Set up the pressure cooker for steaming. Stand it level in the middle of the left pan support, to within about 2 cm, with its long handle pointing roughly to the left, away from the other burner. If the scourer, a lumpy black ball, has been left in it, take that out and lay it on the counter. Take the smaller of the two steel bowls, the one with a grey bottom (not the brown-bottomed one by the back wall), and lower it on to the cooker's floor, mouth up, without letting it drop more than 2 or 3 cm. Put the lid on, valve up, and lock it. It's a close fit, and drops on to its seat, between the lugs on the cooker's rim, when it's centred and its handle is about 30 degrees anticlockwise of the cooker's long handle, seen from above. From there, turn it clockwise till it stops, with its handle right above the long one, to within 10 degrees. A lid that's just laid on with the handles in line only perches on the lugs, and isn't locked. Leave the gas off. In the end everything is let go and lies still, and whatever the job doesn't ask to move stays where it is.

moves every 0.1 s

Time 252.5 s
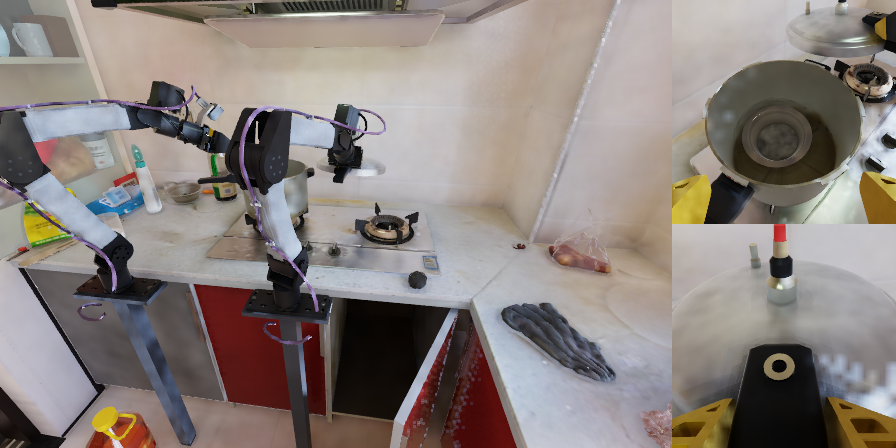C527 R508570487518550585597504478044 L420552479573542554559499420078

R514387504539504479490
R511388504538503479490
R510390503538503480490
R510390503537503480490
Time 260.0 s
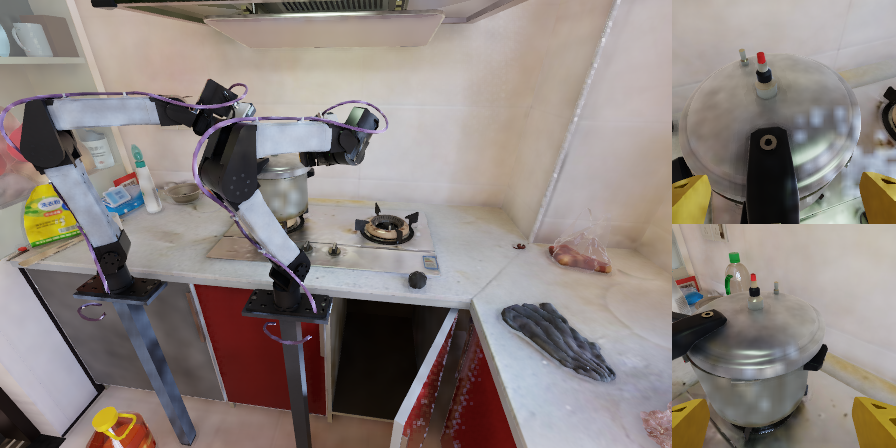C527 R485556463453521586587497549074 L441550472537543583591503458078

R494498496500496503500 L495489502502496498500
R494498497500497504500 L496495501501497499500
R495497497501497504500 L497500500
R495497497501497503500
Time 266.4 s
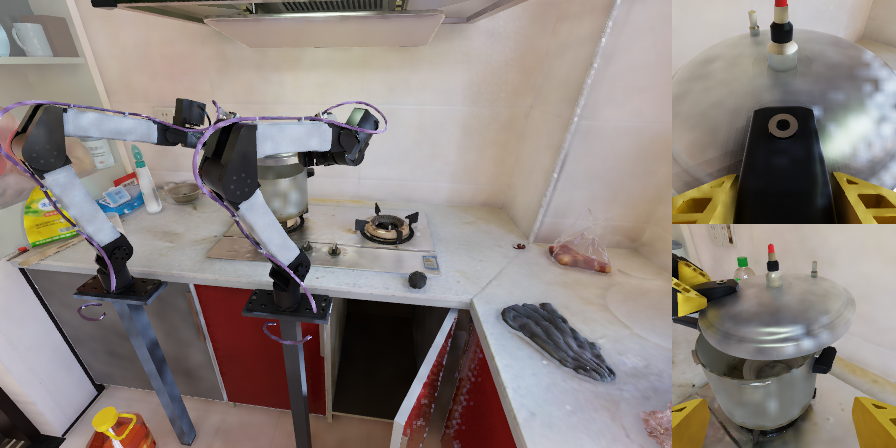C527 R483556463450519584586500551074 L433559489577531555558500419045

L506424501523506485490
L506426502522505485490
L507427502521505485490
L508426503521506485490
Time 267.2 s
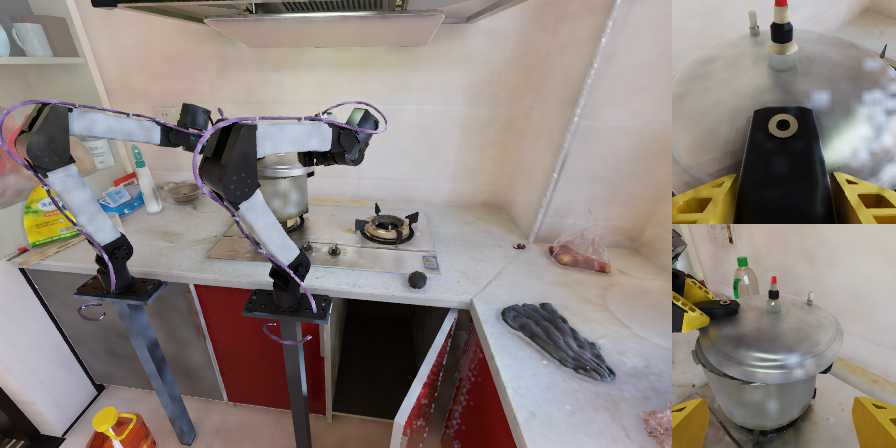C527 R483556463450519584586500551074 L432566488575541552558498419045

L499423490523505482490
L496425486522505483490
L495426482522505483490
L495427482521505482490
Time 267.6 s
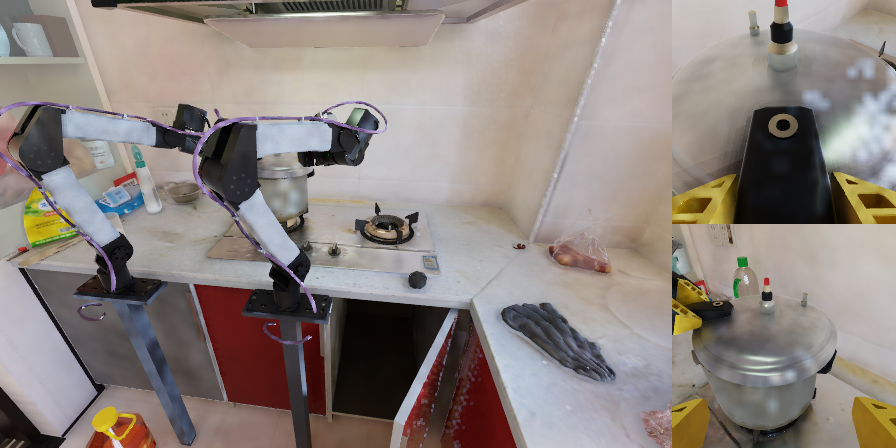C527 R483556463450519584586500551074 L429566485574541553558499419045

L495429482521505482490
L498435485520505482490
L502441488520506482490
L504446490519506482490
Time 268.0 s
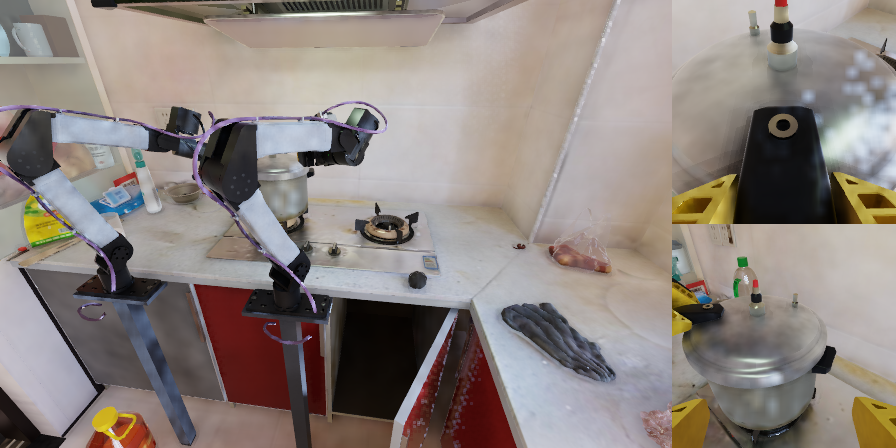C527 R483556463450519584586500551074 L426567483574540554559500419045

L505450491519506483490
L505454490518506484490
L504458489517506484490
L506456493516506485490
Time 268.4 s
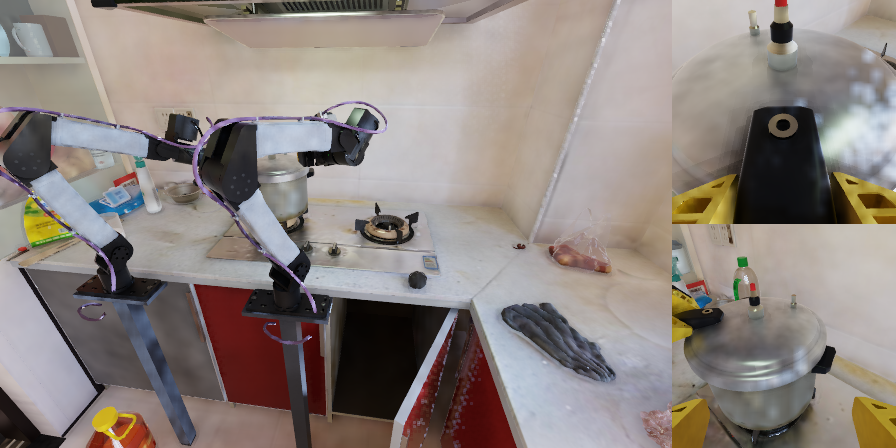C527 R483556463450519584586500551074 L426570482575536556560500420045

L508453497515506487490
L509451498515507488530
L509450497515507488530
L509451497515507488526
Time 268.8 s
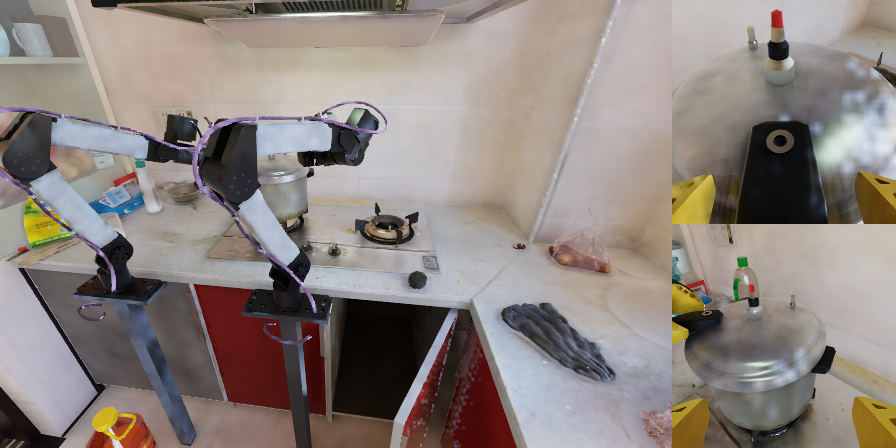C527 R483556463450519584586500551074 L427567483577531556558501419073

L506459496512505490500
L505464496510505492500
L504467496509504493500
L499472498499502502500
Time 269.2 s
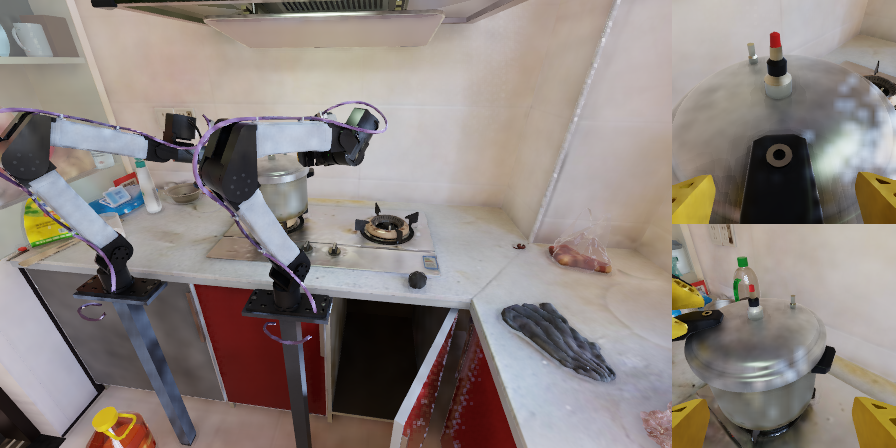C527 R483556463450519584586500551074 L427565483578528556558502418073

L494475501489500511500
L484462494490500509505
L475465486493500505505
L476491484493500504500
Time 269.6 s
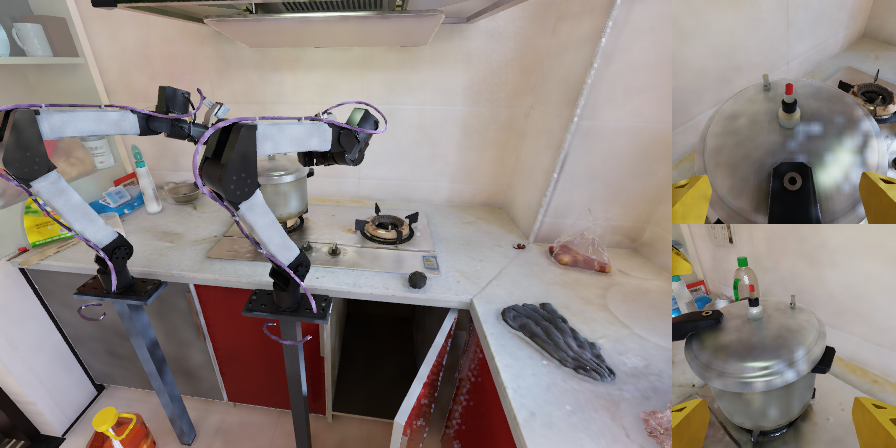C527 R483556463450519584586500551074 L424551483575534557560501420078

L485499484495502503500
L496495488498504501500
L499493491499504500500
L500490493501504499500
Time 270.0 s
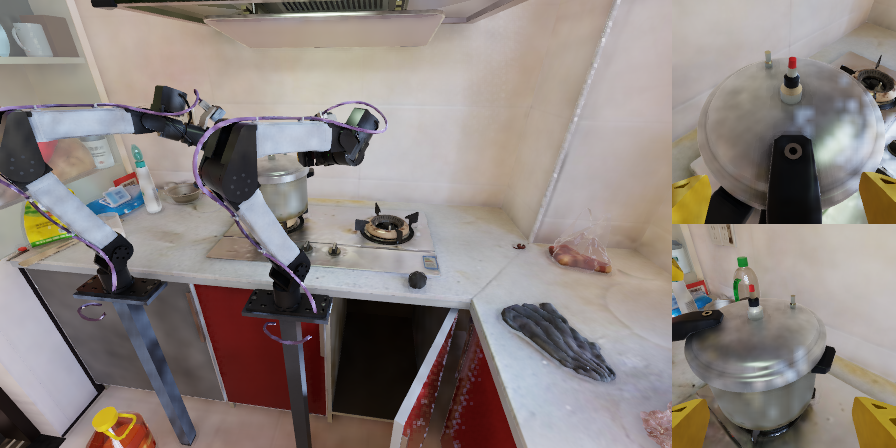C527 R483556463450519584586500551074 L421554481573539556561499421078

L501488494502504498500
L501486494503504498500
L501486494503504498500
L501486494503504498500
L501486494503504498500
L501486494503504497500
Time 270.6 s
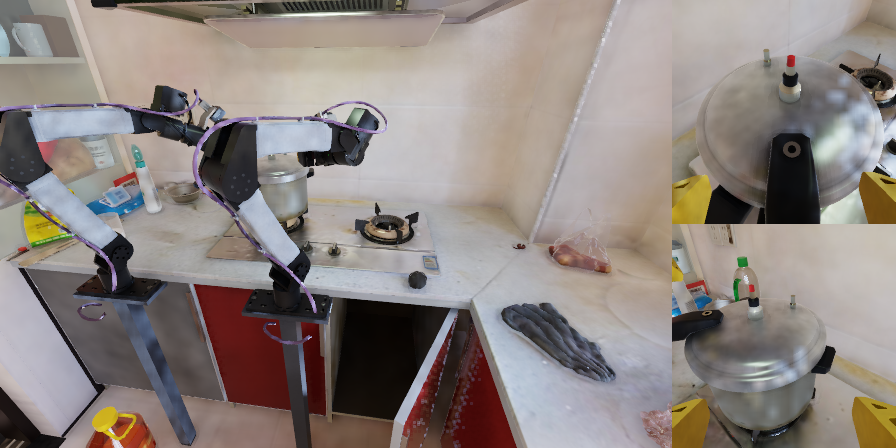C527 R483556463450519584586500551074 L421553481574539555560498420078

L501487495503504498500
L500489496502503498500
L500491498502502498500
L499493498
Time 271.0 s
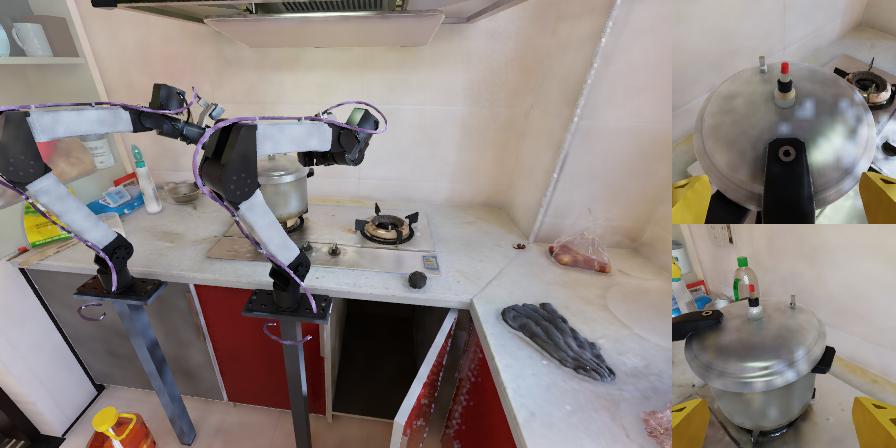C527 R483556463450519584586500551074 L421552480575538554559499419078

L499494498
L499494498
L499494498
L499494498
L499495499
L500496499
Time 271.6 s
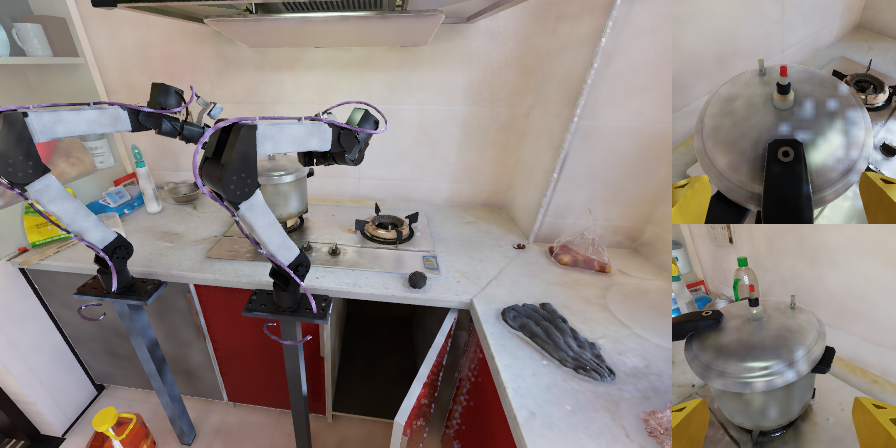C527 R483556463450519584586500551074 L421551480576537554558498419078

L501498500
hold
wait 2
R496499502504500492500 L491516506499510513460
R492498505507500484500 L481533512497520525460
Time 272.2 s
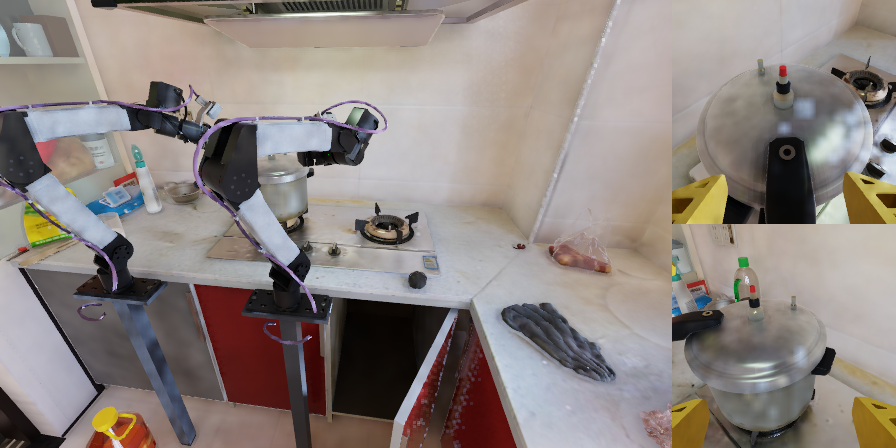C527 R483555463449519584585497553074 L419550481576539552556503417049

R489498507510501477500 L470540521494527528460
R490499507511503473500 L466550521489532527461
R485503506513504470460 L461551517486536517470
R480508507513503469460 L459544515486538507494
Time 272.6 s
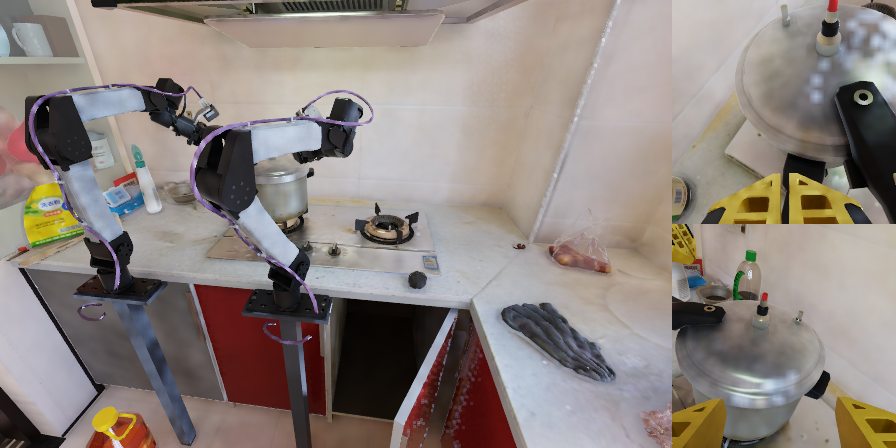C527 R476552465449520584579471555046 L405557496574558534534511407000

R476510507515503469460 L455544522486532496500
R477507508517503468477 L454545530486525489500
R478506507519504469487 L472550519492517490500
R478503508521505470500 L491551507499512492500
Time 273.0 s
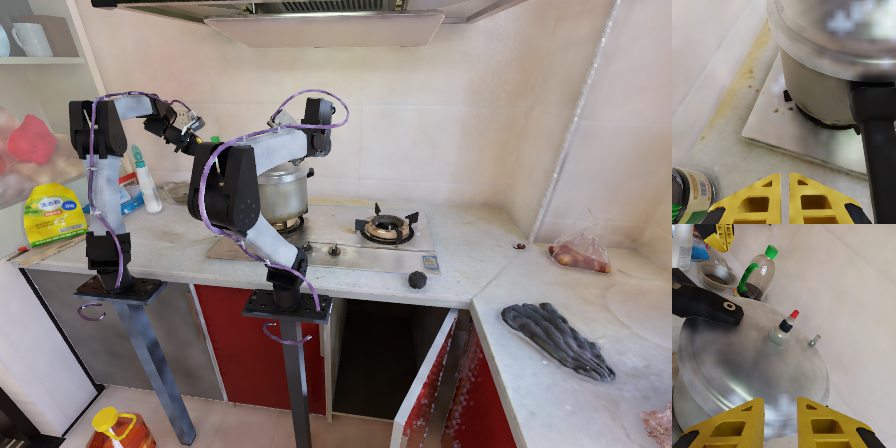C527 R463553467448519583562442553013 L387570511580557519518507402000

R477503507523506471500 L507550487498509494500
R476502507525506472500 L512549485497507494500
R475502505527507474500 L512532480497504495500
R475500505529508476500 L512517475497503496500
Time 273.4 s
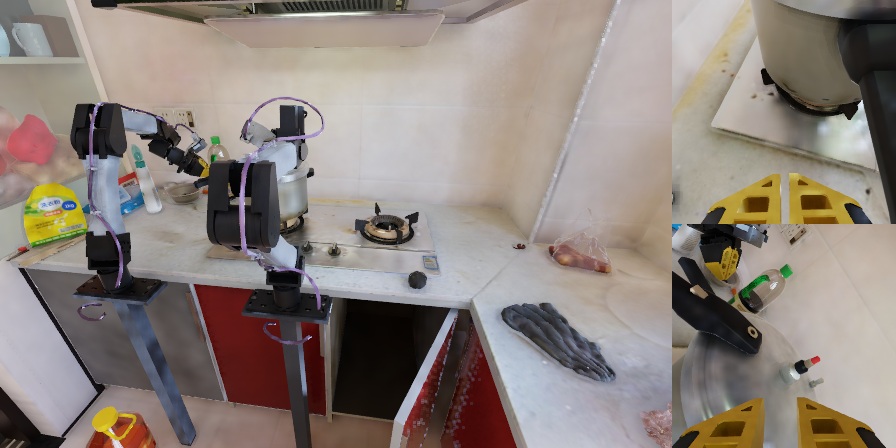C527 R448554466445513582542419541013 L388586507582555512514502401000

R474501504531511478500 L512502479499502496500
R474499503533512479500 L511496485499502496500
R473505504532516480500 L510499489498502496500
R474509506531520480500 L509504490495502497500
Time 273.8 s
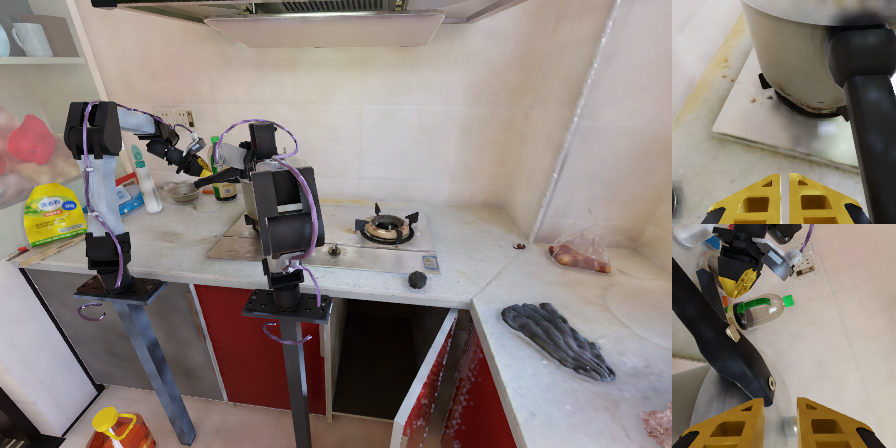C527 R431558464442503581521404519013 L388584505583555515513507401000

R467522500527518481500 L509506489494502497500
R462533494522515482500 L508506488493502497500
R475521510516514489500 L509506488493502497500
R490496528514514497500 L509506487493502497500
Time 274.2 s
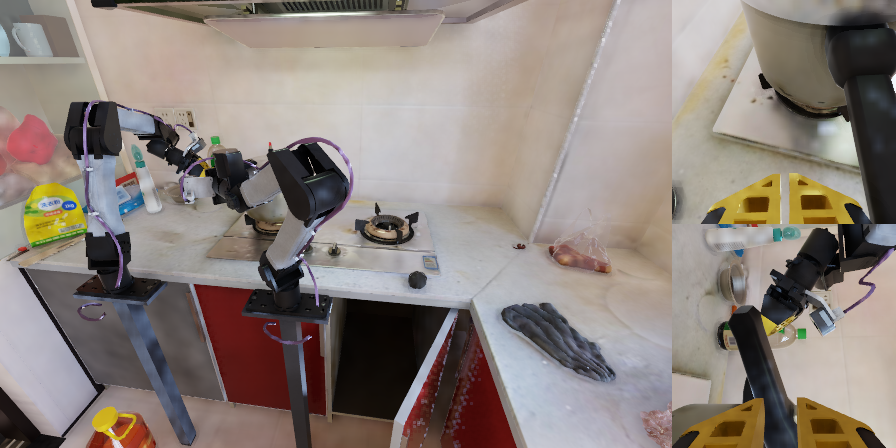C527 R411572460440505580500400506013 L388584505583554515513507401000

R505478542513515503500 L509506487493502497500
R503471541512513506500 L509506487493502497500
R501471535510510506500 L509506487493502496500
R499477531508509505500 L509506486492502496500
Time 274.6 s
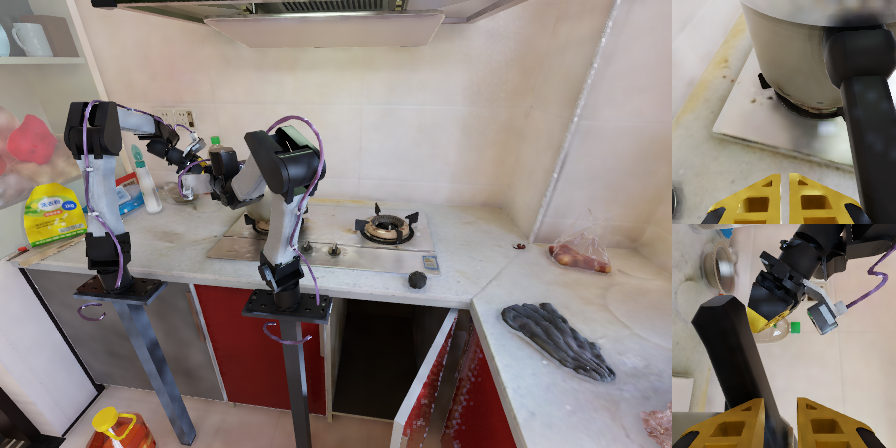C527 R408571469443501582500400501013 L388584505583554515513507401000

R501482530506509504500 L510506485491502496500
R501488530505508503500 L510507484491502496500
R503493531503509502500 L510507483490502496500
R504496532502509501500 L511507482490502496500
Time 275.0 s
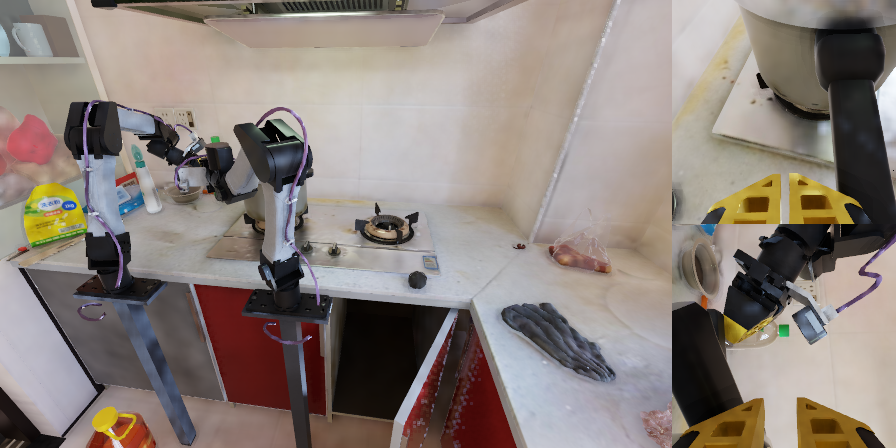C527 R403567477445496583503400497013 L389584505583554514513507401000

R505497533502509500500 L511507480489502496500
R506500534501508500500 L511507479488502496500
R507502535501508500500 L511507479488502496500
R508504536500508499500 L511507479488502496500
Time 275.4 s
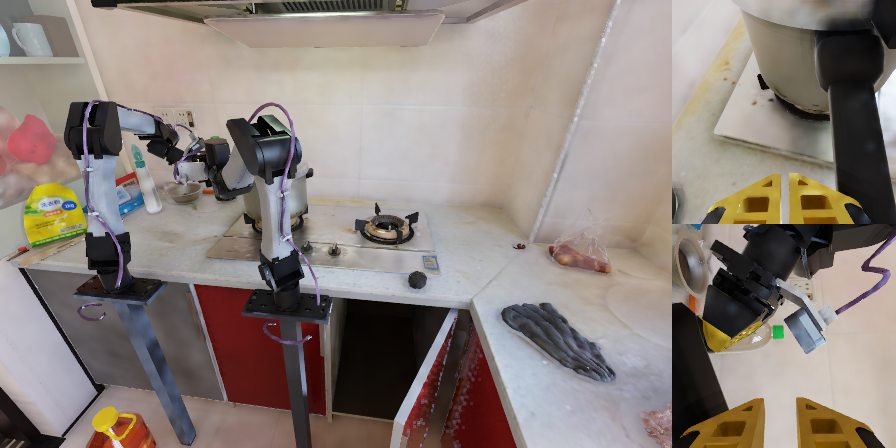C527 R400565484446494584504400495013 L389583505583554515513507401000

R509506536500508499500 L511507478488502496500
R510507536499509498500 L511508478488502496500
R513511528498508498500 L510508478487502496500
R514513519497508497500 L510508478487502497500
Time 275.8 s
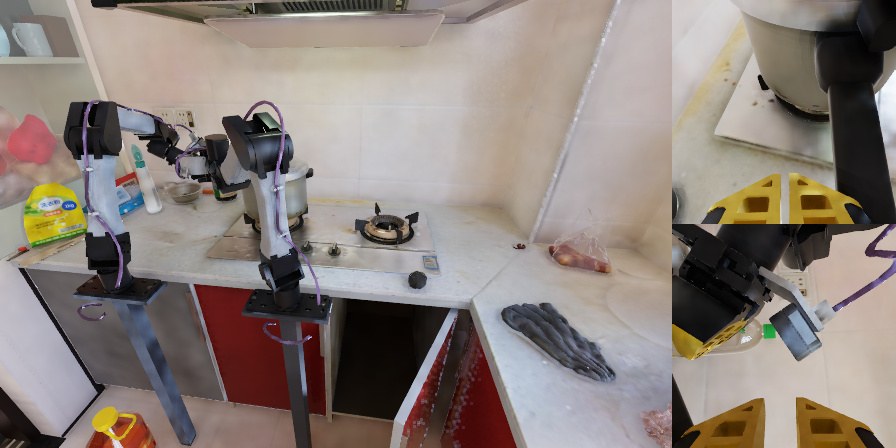C527 R399563491447491584506400493012 L389583505583554515513508401000

R515516513496507497500 L510508478487502497500
R515516512496507497500 L510508478487502496500
R515516512496507497500 L510508478487502496500
R515516512496507497500 L510508478487502497500
R515516512496507497500 L510508478487502497500
R515516512496507497500 L510508478487502496500
R515516512496508497500 L510508478487502496500
R515516512496508497500 L510508478487502497500
R514516511496507497500 L507509489487502497500
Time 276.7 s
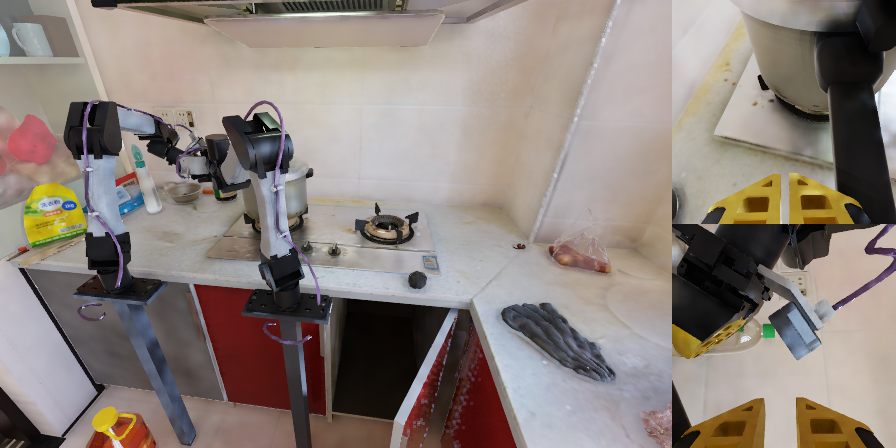C527 R399563491447491584506400493012 L389583505583554515513508401000

R513516511496507497500 L504511501487502498500
R518519493495507496500 L503503504486502498500
R523521475494507496500 L503499505484501498500
R528527468492506494500 L503484497484501497500
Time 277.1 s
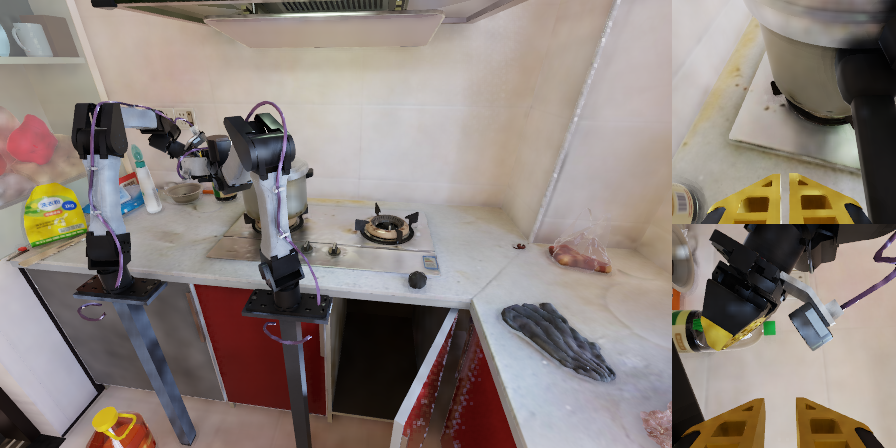C527 R402564488448492585505400493012 L389578511583554515512509401000

R529531467490506493500 L503469494486501498500
R530525464492505494515 L505460480484494501515
R533511456495504496515 L507459466480487505515
R538495445499503499540 L508467450477478509540
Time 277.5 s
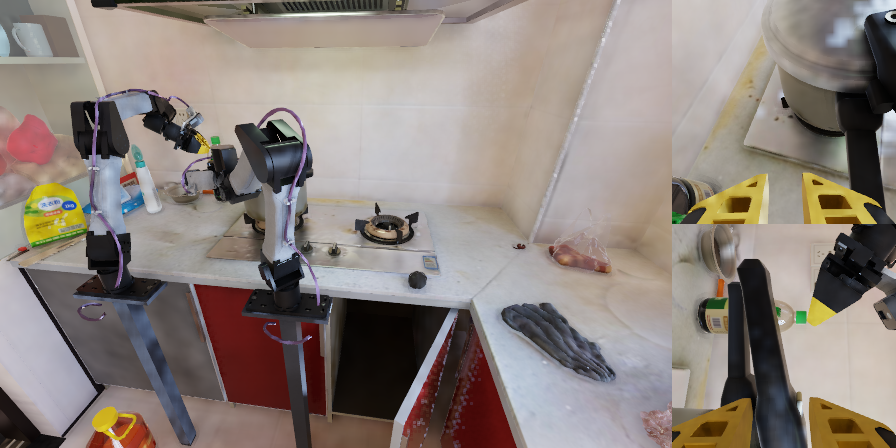C527 R409572476448503585497400502034 L389563510581556519518508402021

R539484442501503501540 L511461441481472512530
R529491461501504501532 L513457433484470513540
R519503481498505499512 L511462435484469513531
R511517498496506497505 L504487461484475510519
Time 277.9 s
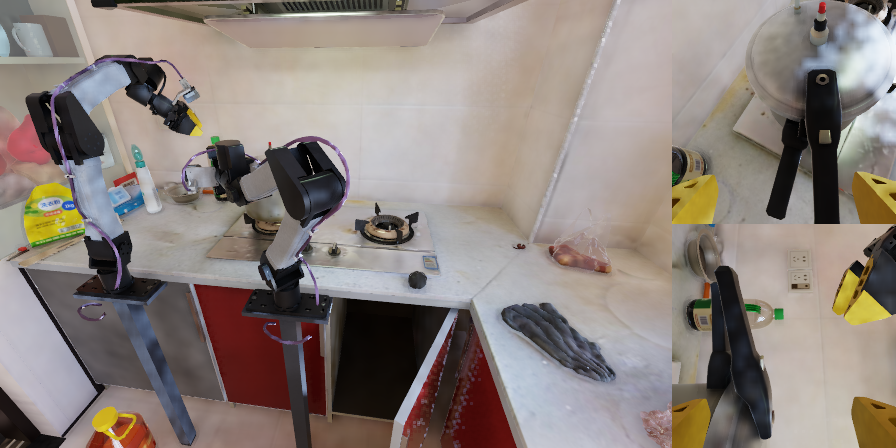C527 R416564464447498585501400498074 L396542489569563534537509408071

R508520500495505496500 L496510483482481507500
R508514500497505498500 L492524499483486505500
R507511500498505499500 L494525501485491504500
R507508500499505499500 L496523501487494503500
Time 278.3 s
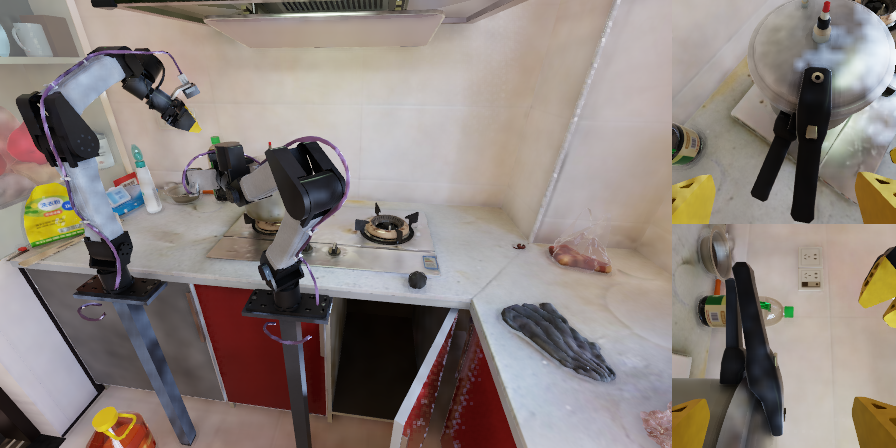C527 R416566464447501585499400500074 L395541487564567537546505411073

R507508500499504500500 L497522501488495503500
R507508500499504500500 L498521501489496503500
R507507500499504500500 L498521501489496503500
R507507500499504500500 L498520501490497502500
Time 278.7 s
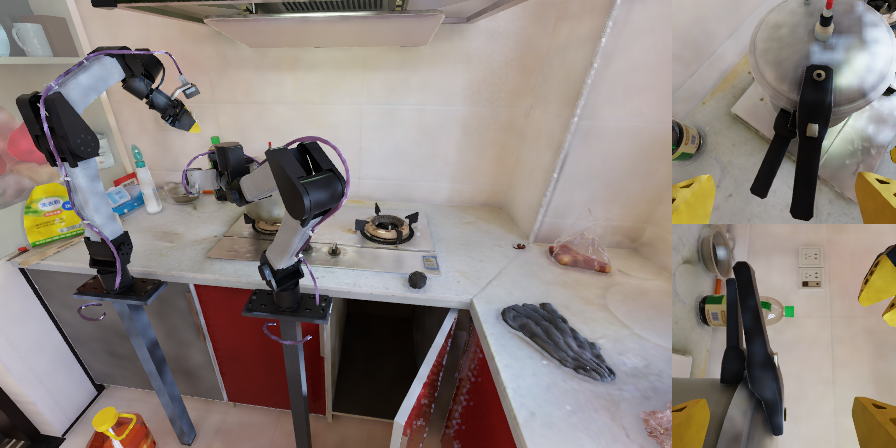C527 R416566464447501585498400501074 L395541487563568538547505412073

R507507500499504500500 L498520501490497502500
R507507500499504500500 L498520501490497502500
R507507500500504500500 L499520500490497502500
R506506500500504500500 L499520500490497502500
R506504499500504500500 L499520500490497502500
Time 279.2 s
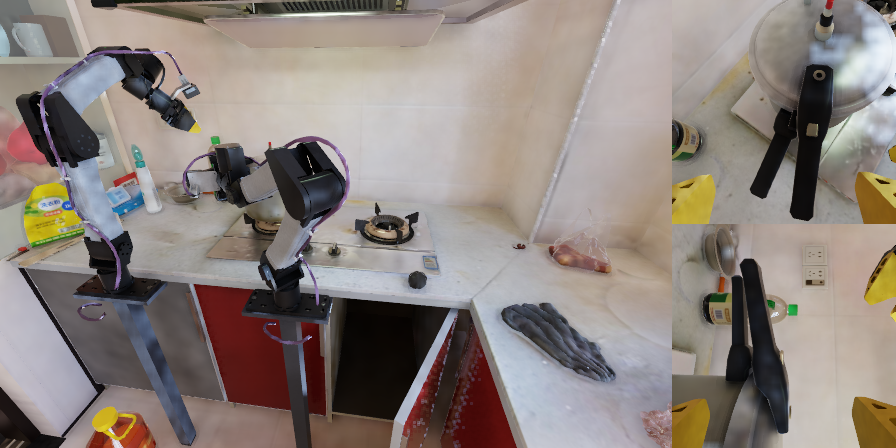C527 R417568464448502585498400501074 L395541487563568538547505412073

R505502500500503501500 L499520500490497502500
R505502499 L499520501490497502500
R504502499 L499520501490498502500
R504502499 L499517501492498502500
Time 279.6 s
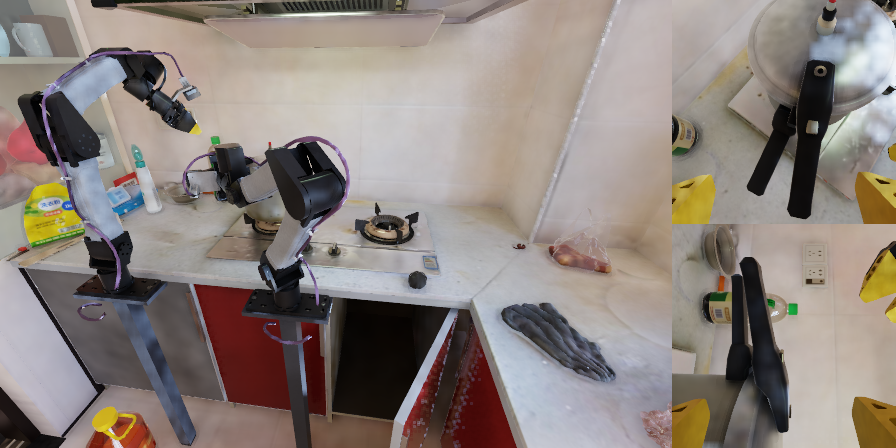C527 R417568464448502586498400501074 L394543487562570536549502413073

R504502499 L499514500493499502500
R504502499 L499512499494499501500
R505502499 L500511499495499501500
R504501499 L500511500495499501500
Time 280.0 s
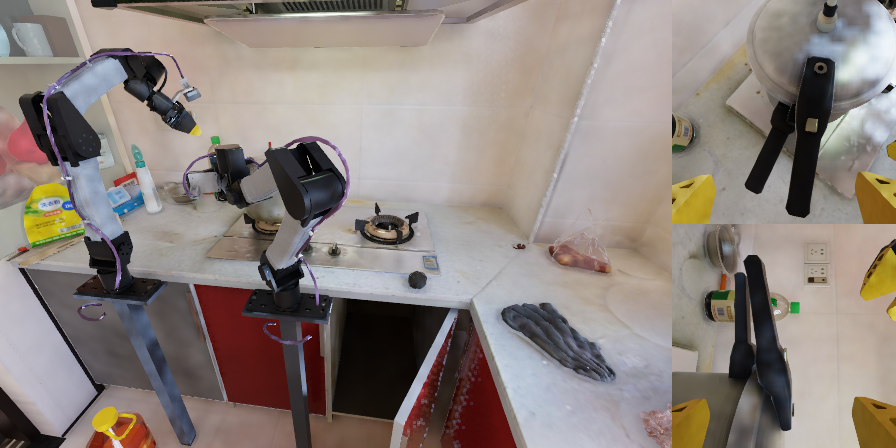C527 R417569464449503586497400502074 L394543487562570535549501413073

R503499499 L500510500495499501500
R503497499 L500509500496499501500
R502497499 L500509500496500501500
R502497499 L501522511497516497460
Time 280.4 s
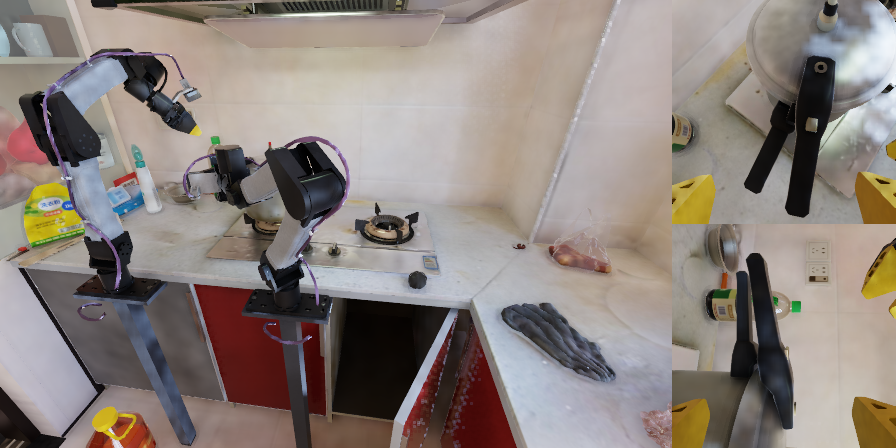C527 R417569464449503586497400502074 L394544487562570535548501413064

R502497499 L503534522499532493460
R496502505501502501478 L502545536500538488460
R490507512500503500478 L501546541503538483465
R486510517501505501466 L499544538505532479475
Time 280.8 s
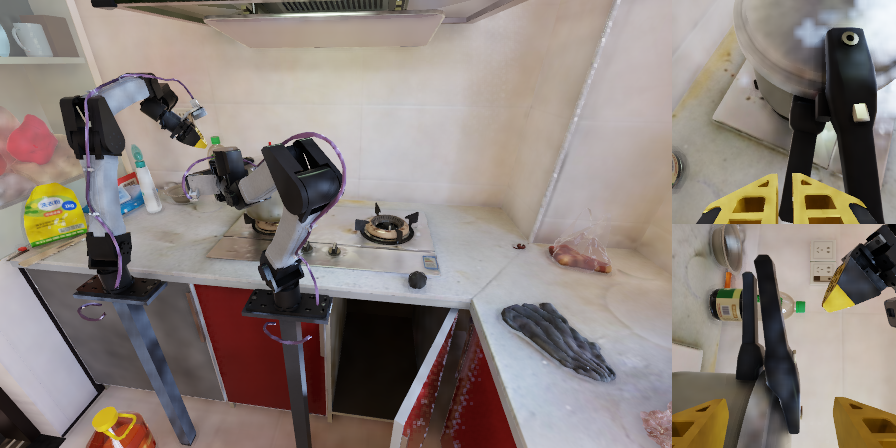C527 R416573465451507587494400505048 L391560502574566514522495403002

R485506519502506503477 L496540537506525477500
R487493520505506506470 L499538528510517482500
R487484522507506508481 L503536520515512487500
R488478524508505508491 L507535504510507491500
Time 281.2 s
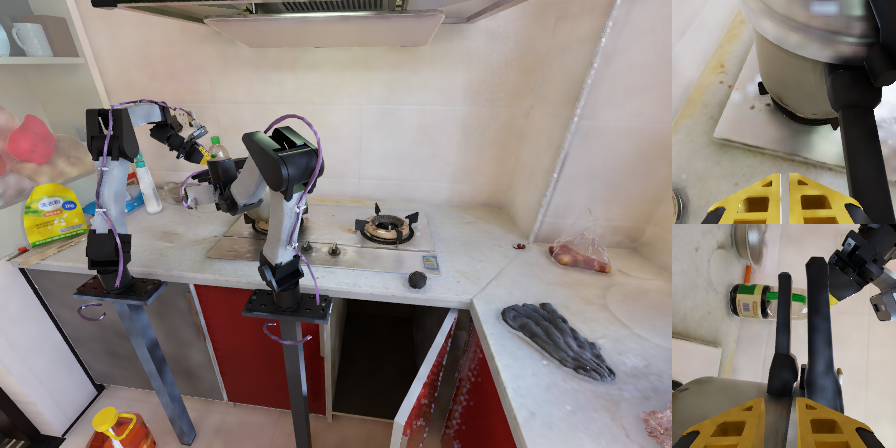C527 R412581470455511588491401508013 L388578511583556504508496400000

R487474524508504509500 L507535498506504494500
R488473523507502508500 L507517489504503496500
R489475524506502508500 L507501483504502497500
R492477518506501507500 L507487486506502497500
